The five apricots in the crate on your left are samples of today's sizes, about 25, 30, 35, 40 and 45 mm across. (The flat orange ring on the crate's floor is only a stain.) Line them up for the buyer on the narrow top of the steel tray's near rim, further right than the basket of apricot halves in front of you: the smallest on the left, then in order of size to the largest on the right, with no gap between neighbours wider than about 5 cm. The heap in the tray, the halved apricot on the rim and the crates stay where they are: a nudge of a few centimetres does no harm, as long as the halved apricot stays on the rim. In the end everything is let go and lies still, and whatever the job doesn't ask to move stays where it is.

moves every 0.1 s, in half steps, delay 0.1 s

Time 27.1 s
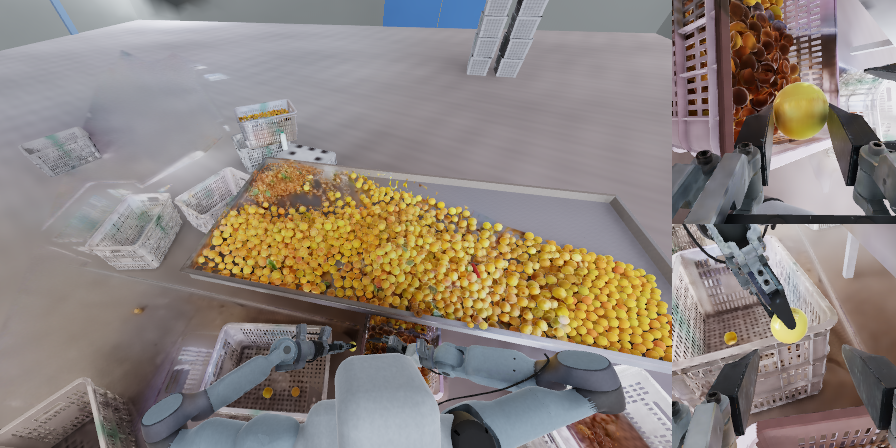C546 R521774343413542528531501595056e650685291 L510780346582552524556419484032e379720273

R490506503 L508496503
R498502504
hold
hold
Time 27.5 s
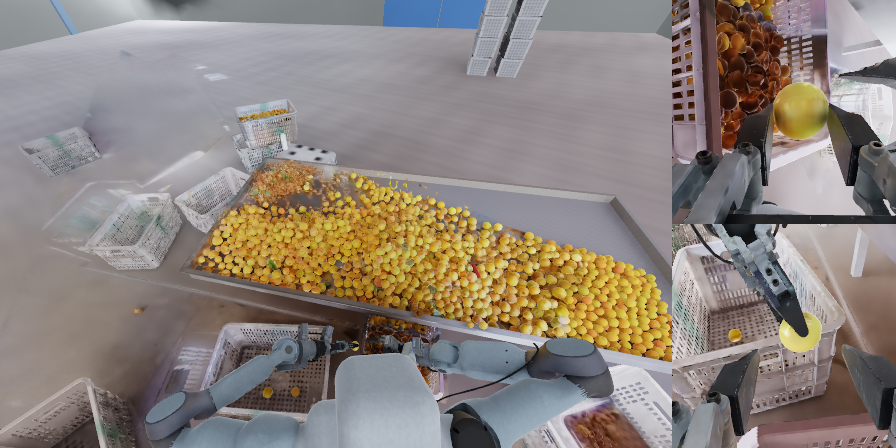C546 R519775343413542526529501596056e647683298 L512779347584550523554417483033e380722274

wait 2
R488504505
R477510508
R467516509502500500500
R465520511
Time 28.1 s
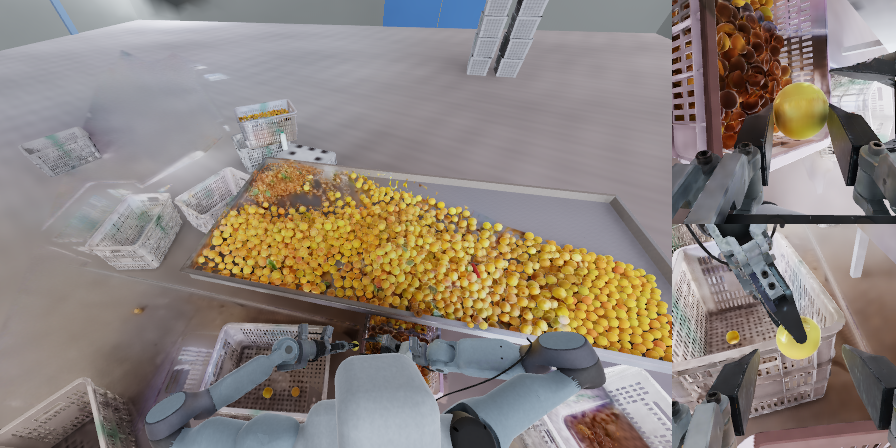C546 R516776345413542526529500596056e645683303 L512779347584550523554417483033e380722274

R469518508
R473514508
R482510505502500500491
R488506503500500500491 L500500500500500500490
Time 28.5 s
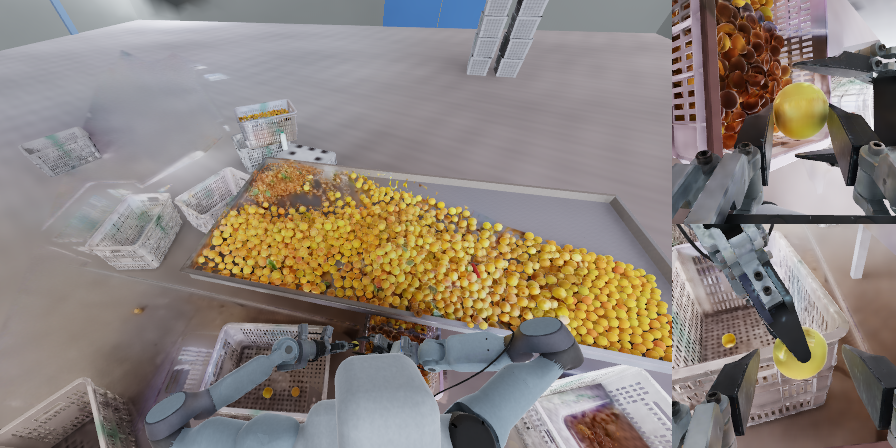C546 R510780347413542527529500596055e640685313 L512779347584550523554417483033e380721274

R494504500500500500473 L500500500500500500504
R496502502500500500477
R500502500500500500485
R500500500500500500493 L500500500500500500490
